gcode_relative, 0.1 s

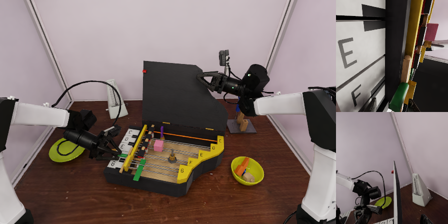R 438 -134 322, 29 94 19, 91 -21 -35, 60. L 255 177 102, -24 -88 -41, -7 -41 91, 37. Camera -163 -8 630, 78 -1 -62, -2 -100 -1

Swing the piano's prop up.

T1 G91 G1 X0.3 Y1.2 Z-0.2 A0.0 B0.0 C0.0 S60.3
T2 G91 G1 X-1.0 Y-2.4 Z-1.1 A0.0 B0.0 C0.0 S35.7
